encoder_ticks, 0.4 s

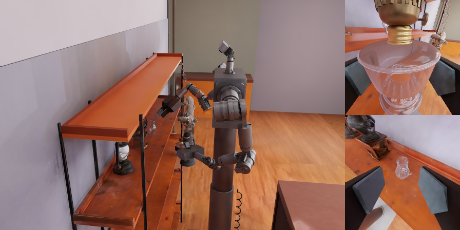R joints 134 -68 30 121 21 -76 -141, 441 -194 140, 64 46 -62, 59 -81 1, 50. L joints 99 101 109 64 -117 -34 -40, 278 -16 -20, 65 -76 -9, -76 -65 1, 66. Camera 81 1767 860, 13 -93 -34, -99 -14 0
3573,1276,2391,3426,2291,1182,443,50,3176,3192,3285,2778,713,1658,1591,66

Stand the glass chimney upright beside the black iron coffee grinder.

3573,1276,2391,3426,2291,1182,443,50,3139,3196,3302,2717,687,1651,1621,52
